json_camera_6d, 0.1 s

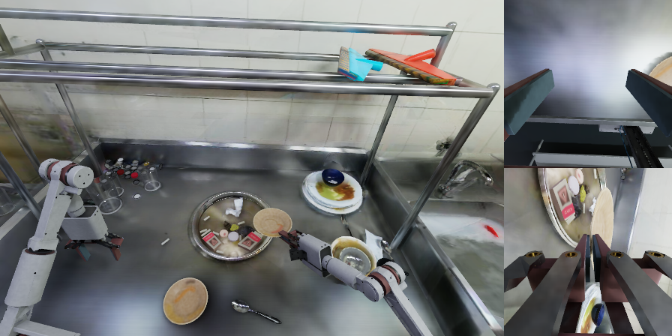R 103 219 782, -47 -11 88, -18 -96 -22, 3. L -430 260 693, -3 81 58, 100 0 5, 78. Base. Camera 760, 2 -81 -58
{"right": {"position": [0.103, 0.219, 0.782], "rotation": [-0.866, 0.257, -0.429, -0.177, -0.960, -0.217], "gripper": 0.003}, "left": {"position": [-0.430, 0.260, 0.693], "rotation": [-0.038, -0.585, 0.810, 0.999, 0.000, 0.047], "gripper": 0.078}, "base": [0.000, 0.000, 0.000]}

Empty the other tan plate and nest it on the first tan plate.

{"right": {"position": [0.061, 0.246, 0.760], "rotation": [-0.831, 0.299, -0.468, -0.209, -0.949, -0.236], "gripper": 0.000}, "left": {"position": [-0.430, 0.260, 0.693], "rotation": [-0.038, -0.585, 0.810, 0.999, 0.000, 0.047], "gripper": 0.078}, "base": [0.000, 0.000, 0.000]}
